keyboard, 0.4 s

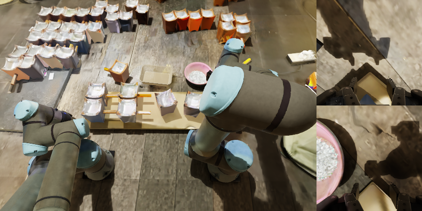R 302 860 584, -2 100 -3, 69 0 -72, 55. L -410 863 371, 23 95 22, -70 0 72, 55. Camera 937, -1 87 49, 100 1 0

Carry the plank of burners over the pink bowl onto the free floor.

R> f4 x1 L> d1 f4
